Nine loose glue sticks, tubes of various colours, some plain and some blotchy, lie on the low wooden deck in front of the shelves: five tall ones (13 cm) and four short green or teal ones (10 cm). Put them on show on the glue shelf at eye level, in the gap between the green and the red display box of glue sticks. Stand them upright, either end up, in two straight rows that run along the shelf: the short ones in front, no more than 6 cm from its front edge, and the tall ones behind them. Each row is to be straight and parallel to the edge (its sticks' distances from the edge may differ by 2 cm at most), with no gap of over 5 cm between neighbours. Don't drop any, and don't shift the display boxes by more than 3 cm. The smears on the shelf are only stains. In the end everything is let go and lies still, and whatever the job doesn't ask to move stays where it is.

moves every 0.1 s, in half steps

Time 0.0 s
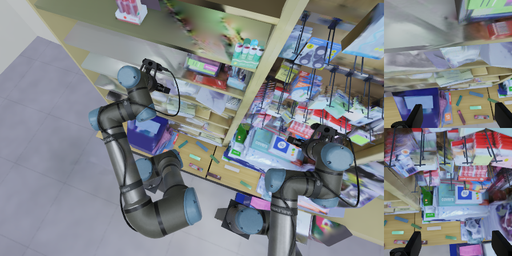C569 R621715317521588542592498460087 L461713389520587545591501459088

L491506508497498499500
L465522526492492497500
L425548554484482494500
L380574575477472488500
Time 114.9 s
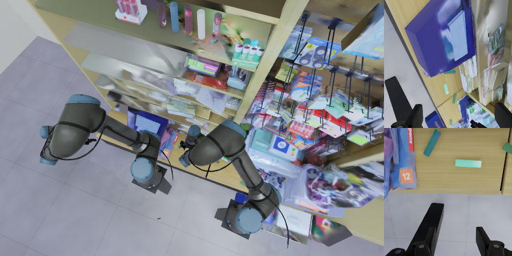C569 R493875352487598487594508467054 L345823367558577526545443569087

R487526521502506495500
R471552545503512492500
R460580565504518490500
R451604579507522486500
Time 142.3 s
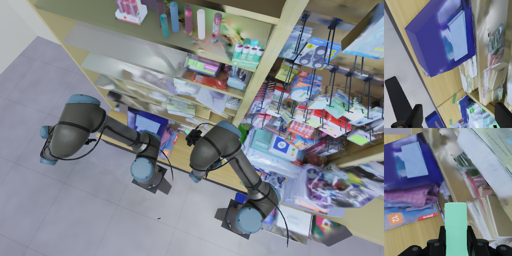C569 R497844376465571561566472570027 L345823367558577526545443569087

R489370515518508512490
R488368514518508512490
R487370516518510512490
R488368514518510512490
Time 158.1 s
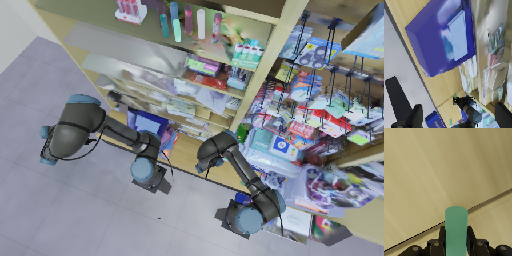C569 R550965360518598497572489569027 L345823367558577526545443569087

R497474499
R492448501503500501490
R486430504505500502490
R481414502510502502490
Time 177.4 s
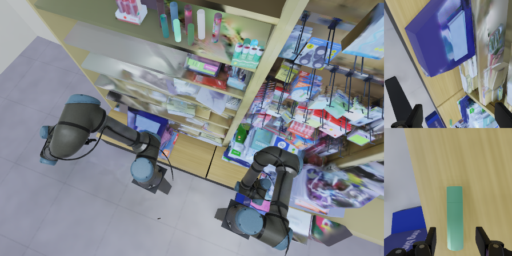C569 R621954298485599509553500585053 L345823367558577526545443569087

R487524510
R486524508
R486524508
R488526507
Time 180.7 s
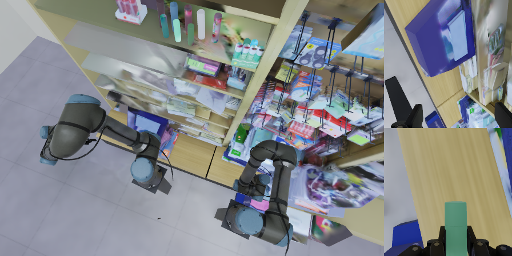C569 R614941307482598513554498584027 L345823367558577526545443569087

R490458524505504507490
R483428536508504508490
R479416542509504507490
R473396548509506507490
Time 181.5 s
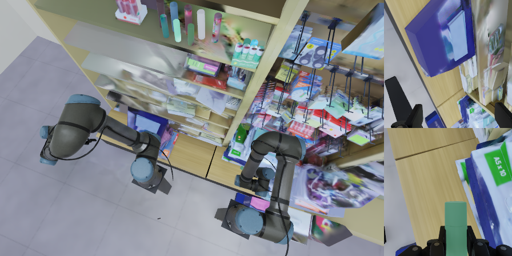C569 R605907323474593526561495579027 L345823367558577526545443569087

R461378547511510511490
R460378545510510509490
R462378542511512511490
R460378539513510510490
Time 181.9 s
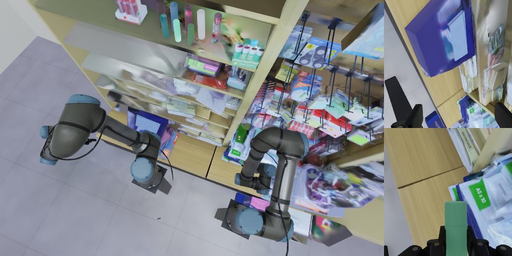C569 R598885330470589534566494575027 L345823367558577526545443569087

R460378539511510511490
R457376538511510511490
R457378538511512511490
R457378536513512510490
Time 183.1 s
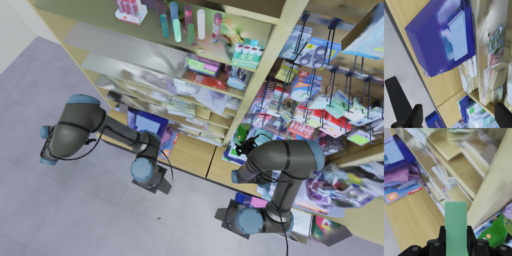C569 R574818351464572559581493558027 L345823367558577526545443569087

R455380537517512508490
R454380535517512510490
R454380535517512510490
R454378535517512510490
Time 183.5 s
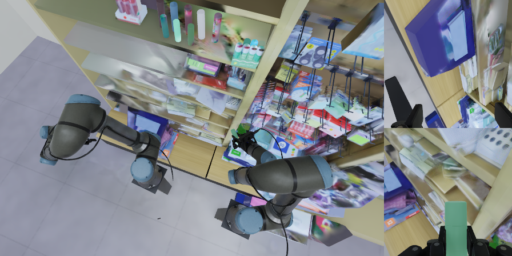C569 R566797358465563569586492551027 L345823367558577526545443569087

R454380535517514510490
R453378533520514511490
R453378533522514510490
R452376531522514510490
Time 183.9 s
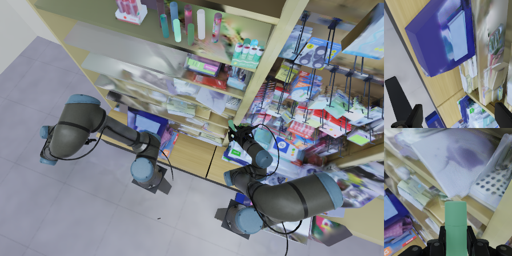C569 R557775364467552579590492542027 L345823367558577526545443569087

R452376531519514509490
R452374529519514509490
R451374527521514508490
R450376526521514508490
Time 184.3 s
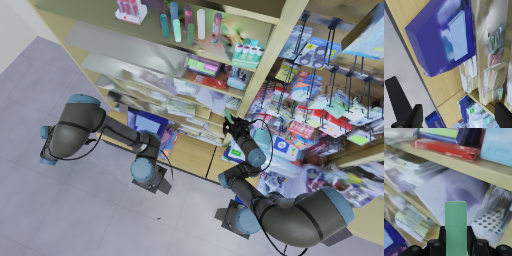C569 R548752369472540588594492533027 L345823367558577526545443569087

R450376526519514509490
R452376525517514510490
R451374523517514508490
R451376523517512508490
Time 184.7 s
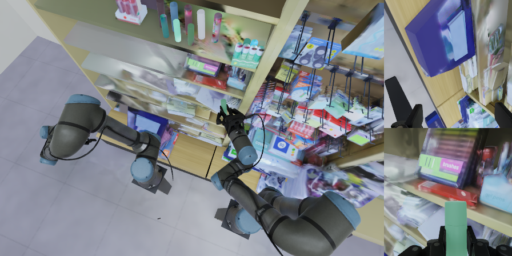C569 R539730373479528593597494524027 L345823367558577526545443569087

R449374524516512506490
R453376527516512506490
R453376527516514506490
R455378532518514507490
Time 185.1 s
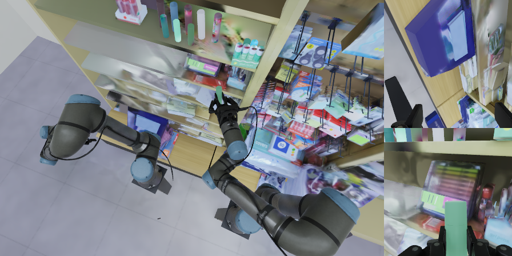C569 R531707378485518597599496516027 L345823367558577526545443569087

R452380536518514507490
R454380541520516507490
R456382545519518505490
R458386555521518504490
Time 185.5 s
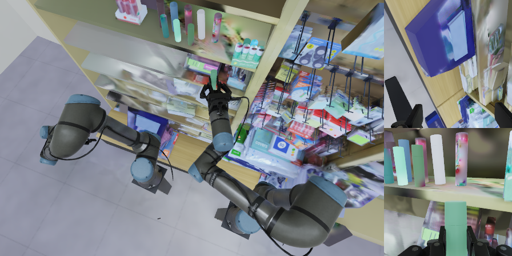C569 R523686386495505600600499505027 L345823367558577526545443569087

R460388560523518503490
R464392569525520502490
R468396574525520502490
R478410577522518500490
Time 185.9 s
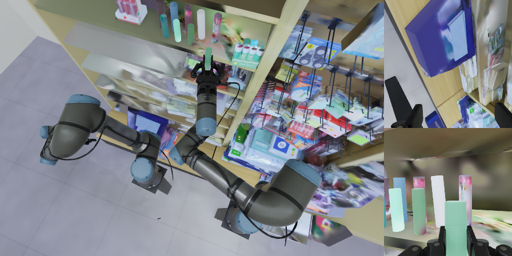C569 R516666398507490599600501493027 L345823367558577526545443569087

R487422573517514499490
R494440563511510500490
R497450555507506501490
R501464543
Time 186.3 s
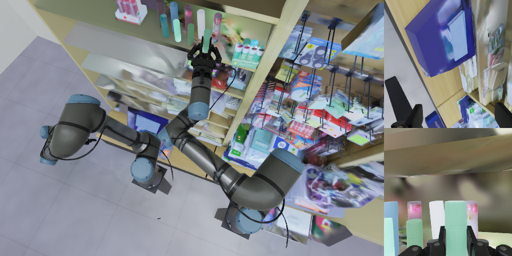C569 R515655410513483598599501487027 L345823367558577526545443569087

R502472536
R502486519
R499496509
hold
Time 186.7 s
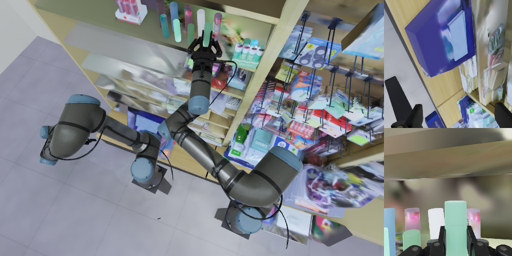C569 R515652413513483598599501487027 L345823367558577526545443569087

hold
R499508507
R497512514501500497490
R496516521
R496514521
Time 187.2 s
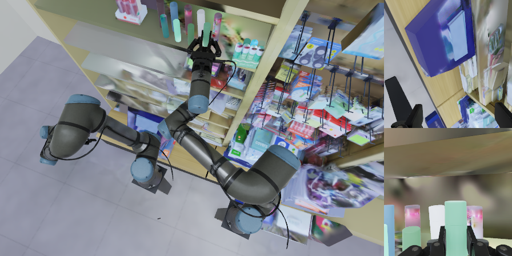C569 R515654415513482598599500487027 L345823367558577526545443569087

R498516520
R497518519
R497518519
R496518517
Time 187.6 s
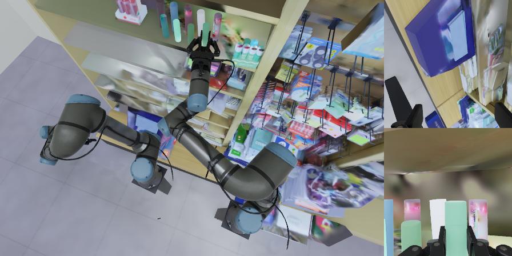C569 R514658419513482598599500487027 L345823367558577526545443569087

R498518516
R497520514
R499522513
R498520512
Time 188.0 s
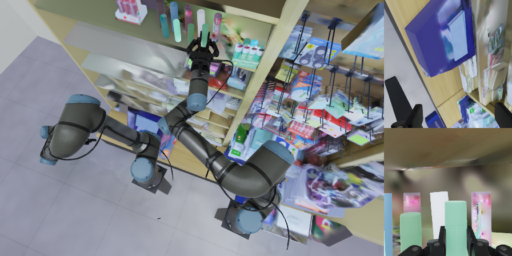C569 R514661421513482598599500487027 L345823367558577526545443569087

R499518507
R498518505
R501514502
R501512502
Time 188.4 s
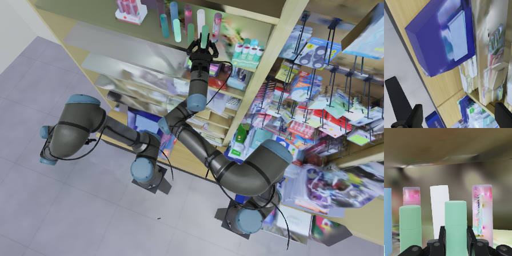C569 R514664422513482598599500487027 L345823367558577526545443569087

R501508502
R500506500
R498506501499500498517
R500504500499500498517
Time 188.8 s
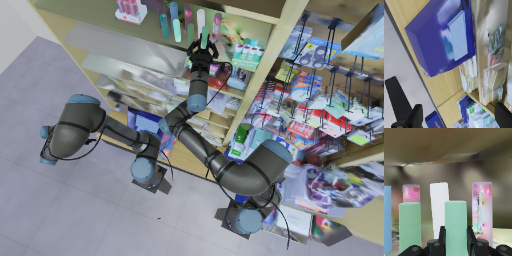C569 R514665422513482598599500487031 L345823367558577526545443569087

R500502500500500500517
R500502500500500500509
R498492486
R495484474
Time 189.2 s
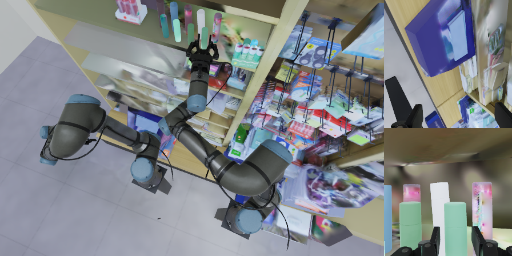C569 R514664421513482598599499487044 L345823367558577526545443569087

R493470453496500500500
R494462444490500502500
R493456433476500504510
R492456430466500506510
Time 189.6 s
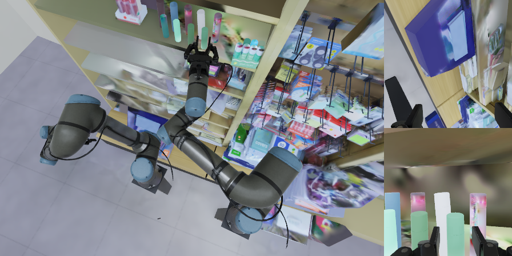C569 R512658411513492599599499487049 L345823367558577526545443569087

R494456429457500507540
R493458433457500507534
R496466445461502506532
R496470456466502506520
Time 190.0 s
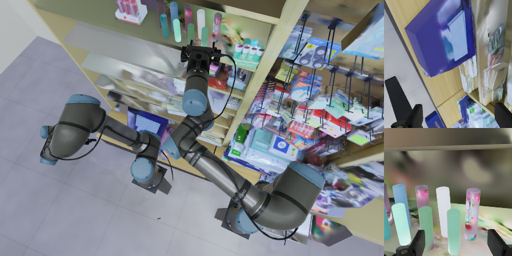C569 R511652400513519597599499487083 L345823367558577526545443569087

R499484477480500504508
R500488489491500504500
hold
hold
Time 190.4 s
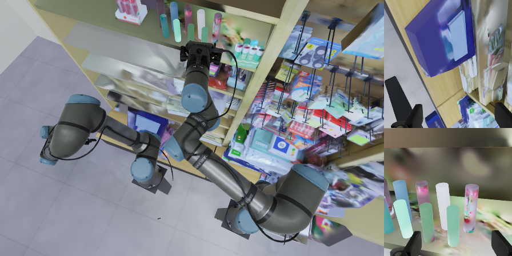C569 R510650398513526596599500486087 L345823367558577526545443569087

hold
hold
hold
hold
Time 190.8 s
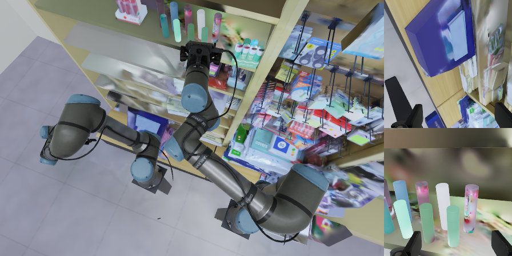C569 R510650398513526596599500486087 L345823367558577526545443569087

hold
hold
hold
hold
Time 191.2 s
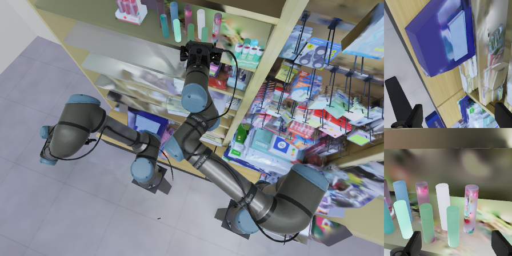C569 R511650398513526596599500486087 L345823367558577526545443569087

hold
hold
hold
hold
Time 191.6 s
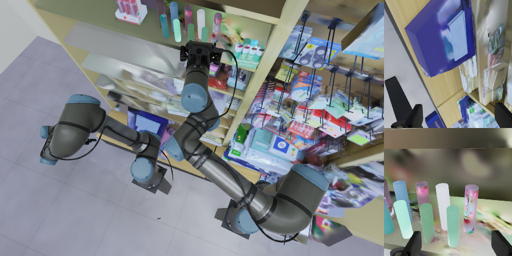C569 R511650398513526596599500486087 L345823367558577526545443569087

done
